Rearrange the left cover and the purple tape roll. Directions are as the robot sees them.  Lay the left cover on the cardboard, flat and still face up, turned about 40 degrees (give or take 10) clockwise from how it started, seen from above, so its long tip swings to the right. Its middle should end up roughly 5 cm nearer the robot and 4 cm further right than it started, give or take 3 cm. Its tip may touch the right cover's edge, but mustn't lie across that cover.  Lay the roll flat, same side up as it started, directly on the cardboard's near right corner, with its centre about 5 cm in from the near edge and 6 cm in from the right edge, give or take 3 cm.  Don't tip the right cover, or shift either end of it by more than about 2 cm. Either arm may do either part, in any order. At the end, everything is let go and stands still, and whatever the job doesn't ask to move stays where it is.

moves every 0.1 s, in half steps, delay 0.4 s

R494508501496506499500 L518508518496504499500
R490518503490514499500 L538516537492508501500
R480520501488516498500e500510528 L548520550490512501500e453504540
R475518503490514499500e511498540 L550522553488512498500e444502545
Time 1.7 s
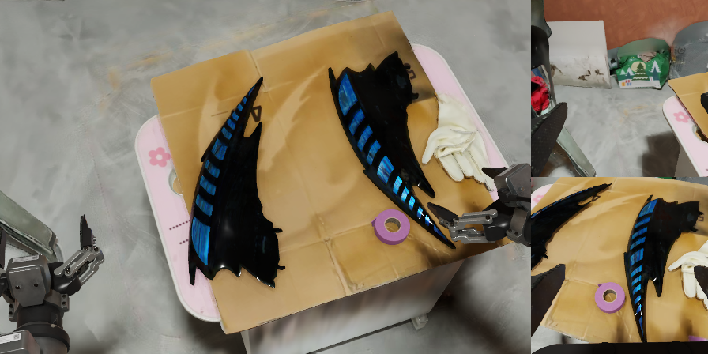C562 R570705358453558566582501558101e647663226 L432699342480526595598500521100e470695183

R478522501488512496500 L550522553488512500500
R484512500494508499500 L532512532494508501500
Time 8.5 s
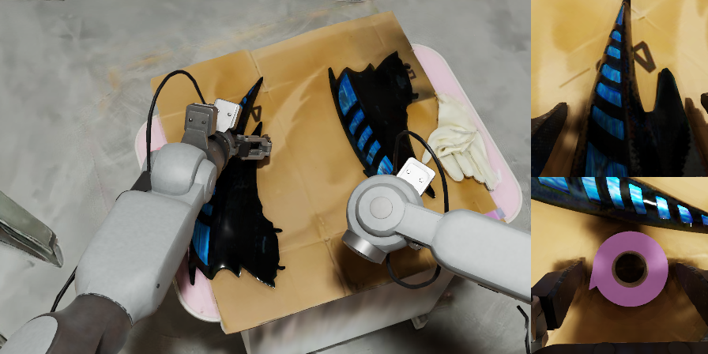C562 R558752363521593531582500443073e622671296 L494753409523571567596494472096e454666276

R500500500500500500482 L500502500500500500483
R500484500 L500494500
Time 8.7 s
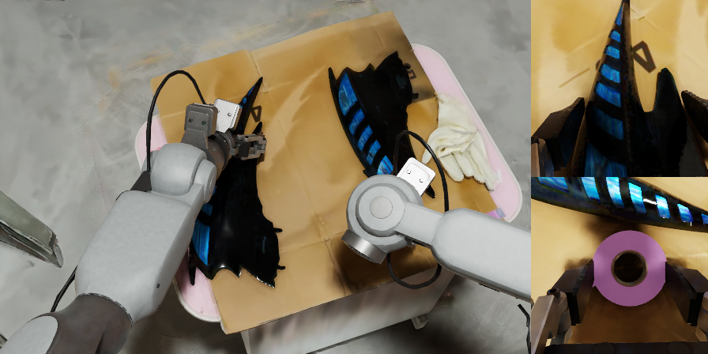C562 R558752363521593531582500443057e622671297 L494753409524571567596494472077e454666276

R500468500 L498486500
R498464502 L500482500
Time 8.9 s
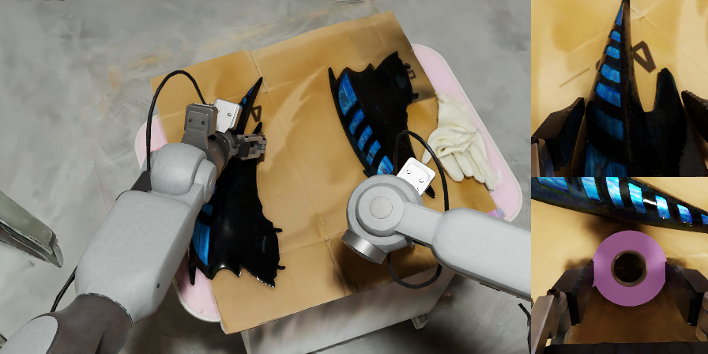C562 R558752363521593531582500443057e622670297 L494753409524571567596494472077e454666276

R496470503e511464528 L502480502
R498478502e509464527 L504482502
R498480504 L503486504
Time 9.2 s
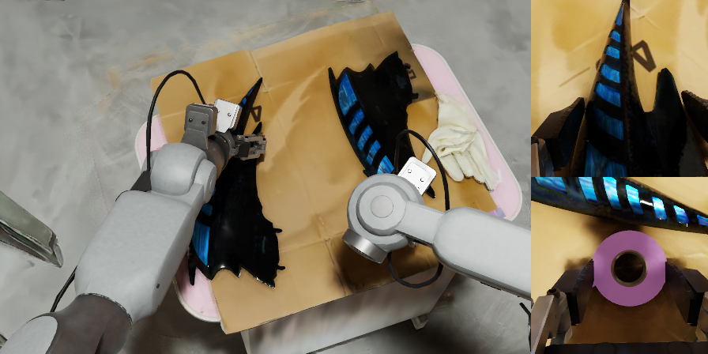C562 R558751362522593530582499443057e623670298 L494753409523571566596494472077e454666276

R496482499 L501486504e489486507
R498484498 L502486502e487484506
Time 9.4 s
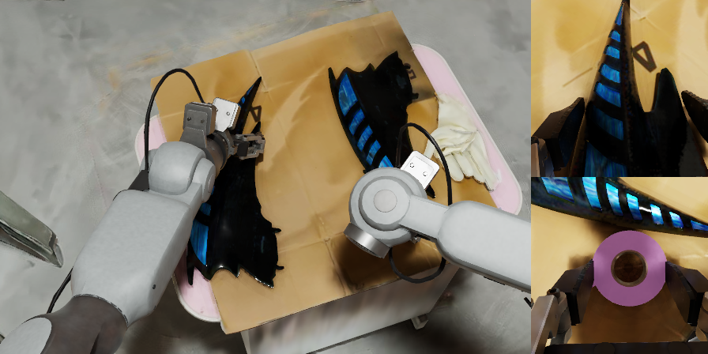C562 R558748362521593530582500442057e624667299 L494751409523571566596494472077e453666276

R498484500 L500488502
R498488500e503472521 L502492502
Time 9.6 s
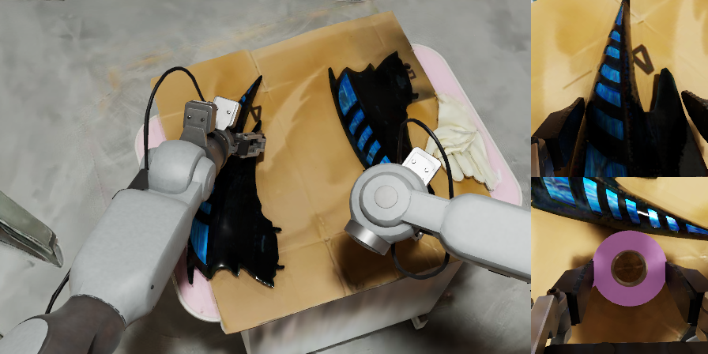C562 R558746363522593531582500443057e624664302 L494750409523571566596494472077e452666276

R498494500e502480514 L502494502
R500496502 L502496502
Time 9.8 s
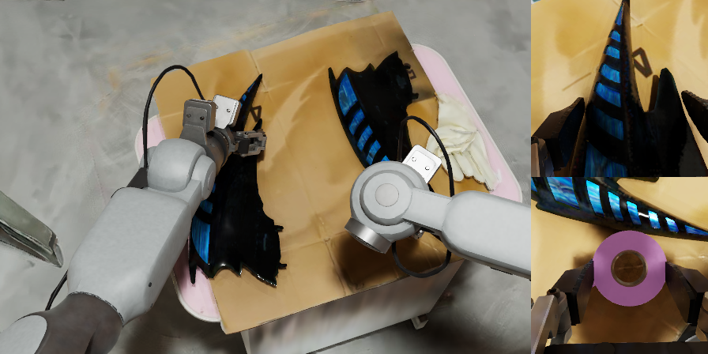C562 R558744363521593531582500443057e625663303 L494749409524571566596493473077e451665276

hold
hold
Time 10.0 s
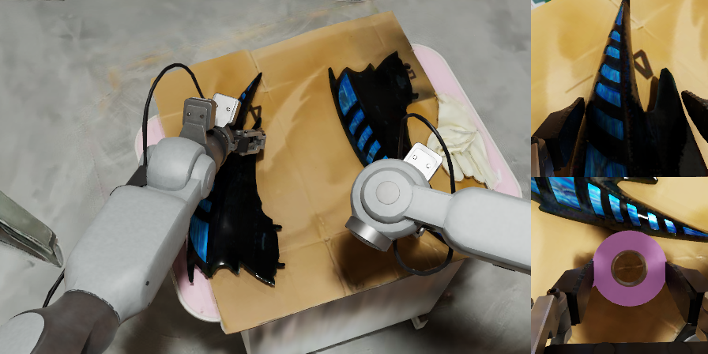C562 R558743363521593531582500443057e625661304 L494749409523571566596494472077e450664276

hold
hold
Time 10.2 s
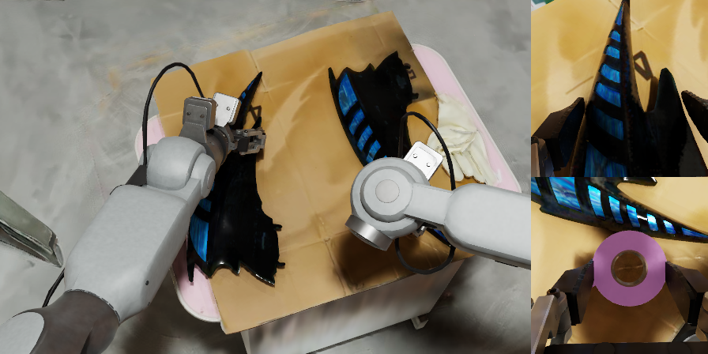C562 R558743363522593531582500443057e625659306 L494748409523571566596494472077e450664277

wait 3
R524496501 L515498490500510500490
R548490502 L531496482500520500490
R566490502 L535496476502526500490
R566492502e550452484 L538496475502528500490
R550496500e537458493 L525500479500520502490
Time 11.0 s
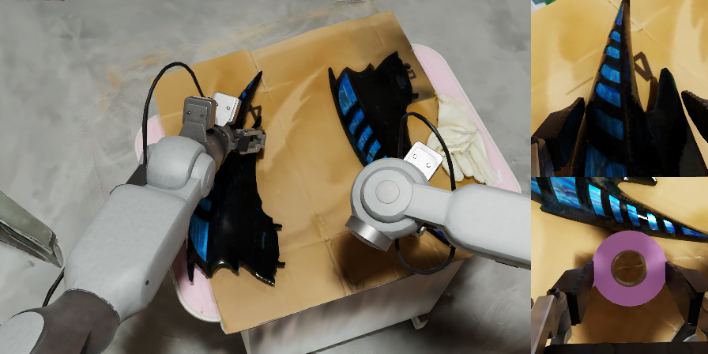C562 R559742363521593531582500443057e627658305 L495748409525571566596494471077e450664277

R554496503 L527500481500520502490
R561500500 L535500476500526502490
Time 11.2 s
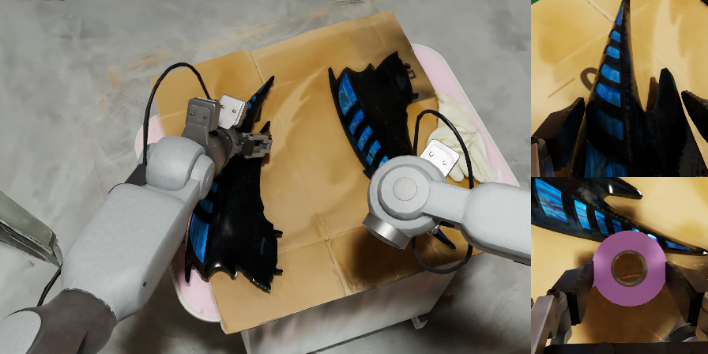C562 R565741363521593531582500443057e631655304 L499748407530571564593493463077e449663277

R559502499 L525502481500520502490
R550512500 L522504483502520502490
